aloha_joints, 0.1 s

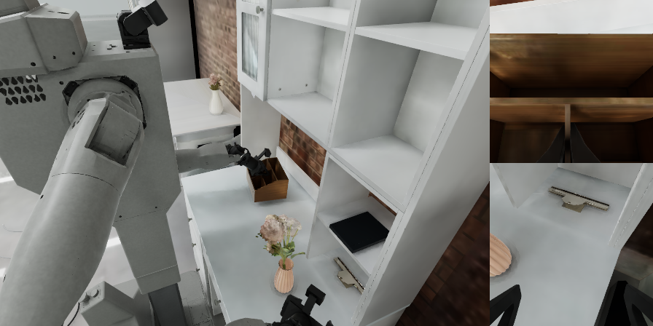R joints 47 -63 -8 100 -49 2 16, 406 -479 150, 75 36 -56, 44 -90 0, 89. L joints -5 11 -7 -98 7 44 4, 587 201 123, 72 -14 -68, -19 -98 0, 4. Camera 76 -779 940, 31 77 -56, 93 -37 0
[-0.082, 0.188, -0.126, -1.705, 0.121, 0.766, 0.070, 0.04, 0.818, -1.105, -0.147, 1.750, -0.854, 0.035, 0.273, 0.99]

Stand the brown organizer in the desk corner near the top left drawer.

[-0.093, 0.157, -0.062, -1.702, 0.130, 0.767, 0.016, 0.00, 0.816, -1.109, -0.152, 1.750, -0.861, 0.026, 0.276, 1.00]
